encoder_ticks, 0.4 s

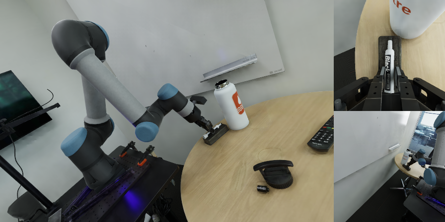R joints -235 -55 133 -183 -78 -34, 295 433 55, 10 32 -94, 95 -32 -1, 17. Camera 771 -50 455, -79 54 -31, 61 63 -48
-625,1417,3558,-39,1158,1656,17

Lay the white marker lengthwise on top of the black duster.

-624,1413,3559,-37,1158,1658,36
